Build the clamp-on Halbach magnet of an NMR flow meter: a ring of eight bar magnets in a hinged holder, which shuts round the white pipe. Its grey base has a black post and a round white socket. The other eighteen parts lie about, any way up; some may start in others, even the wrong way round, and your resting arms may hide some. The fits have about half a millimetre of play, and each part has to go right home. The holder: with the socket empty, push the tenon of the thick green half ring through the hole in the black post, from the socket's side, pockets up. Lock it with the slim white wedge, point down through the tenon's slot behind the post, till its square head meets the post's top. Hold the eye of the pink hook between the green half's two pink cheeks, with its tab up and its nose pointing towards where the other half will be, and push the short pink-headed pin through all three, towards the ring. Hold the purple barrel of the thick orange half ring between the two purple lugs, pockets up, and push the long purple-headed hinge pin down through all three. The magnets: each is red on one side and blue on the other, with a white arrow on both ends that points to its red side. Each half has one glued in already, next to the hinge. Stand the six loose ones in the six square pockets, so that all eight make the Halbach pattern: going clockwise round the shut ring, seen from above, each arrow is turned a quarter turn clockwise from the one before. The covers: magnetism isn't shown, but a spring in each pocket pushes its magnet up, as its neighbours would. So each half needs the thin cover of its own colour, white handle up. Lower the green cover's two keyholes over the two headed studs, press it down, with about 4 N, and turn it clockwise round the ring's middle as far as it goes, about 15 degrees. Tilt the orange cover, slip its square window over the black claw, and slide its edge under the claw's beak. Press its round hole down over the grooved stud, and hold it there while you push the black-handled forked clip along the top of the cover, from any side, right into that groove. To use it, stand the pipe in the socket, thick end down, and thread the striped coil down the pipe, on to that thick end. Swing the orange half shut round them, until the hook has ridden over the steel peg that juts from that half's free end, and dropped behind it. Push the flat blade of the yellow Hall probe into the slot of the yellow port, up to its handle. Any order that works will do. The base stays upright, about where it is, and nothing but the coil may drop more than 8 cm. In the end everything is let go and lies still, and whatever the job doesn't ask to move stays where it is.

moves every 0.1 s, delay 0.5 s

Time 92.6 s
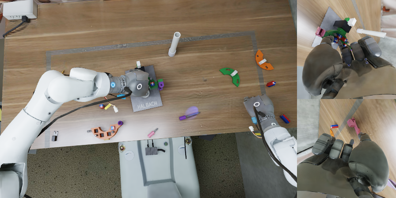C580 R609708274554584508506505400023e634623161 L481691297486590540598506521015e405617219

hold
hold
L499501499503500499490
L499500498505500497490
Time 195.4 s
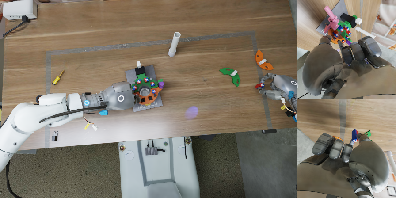C580 R618706298480597514456504410014e623644165 L474684281506595531589481541027e388611199

R473497494500496500490 L492499494499493496500
R469496493499496499490 L491498495499490495500
R460495491499494500490e502497500 L486500493498489495500
R472496494500496500490 L493502493498494496500
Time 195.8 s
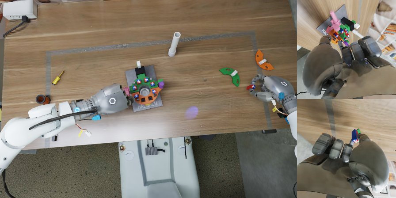C580 R607704296480597512461504408014e623644163 L470681279509595531582476552027e385609190

R473496494500496500490 L493504494498493497500
R468496493499496500490 L491504495497490496500
R460495492499494500490 L487506494496489495500
R473496495500496500490 L490504496498492496500e502514480
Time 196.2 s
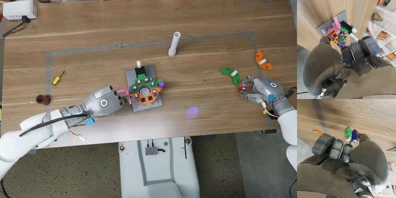C580 R593702293480597510467503406014e623644162 L464679278511594531571470563027e382606182

R473495495500496500490 L486504498497490496505e502511479
R469495494500496499490 L484506499496488496505
R460493492500494500490 L484508499496487496500
R472496494500496500490 L490507498497492497500
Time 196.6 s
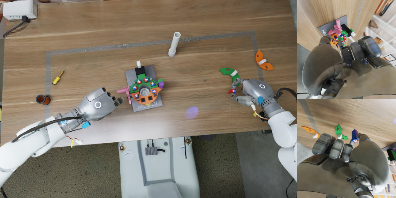C580 R582700291480598508472502404014e623644163 L462680276513595529564469571027e381606176

R473496495500496500490 L491509498496493497500
R468495494499496500490 L488510500495490497500
R460493492499494500490 L486513500495489497500
R472495494500496500490 L491509499497493498500
